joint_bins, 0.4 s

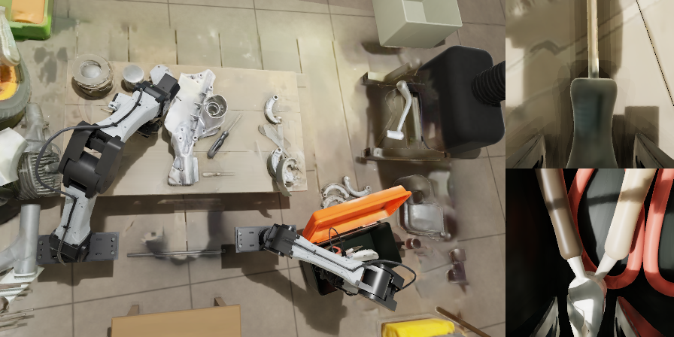R joints -119 148 58 -2 -22 -42, -90 -572 38, 34 -16 -93, -92 -25 -29, 39. L joints -29 129 95 -60 -18 -100, 381 125 261, 10 30 -95, 94 -35 -2, 57. Camera 28 21 1278, 19 -25 -95, -4 -97 24

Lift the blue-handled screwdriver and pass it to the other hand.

128 128 128 128 128 128 104 128 128 128 128 128 128 147
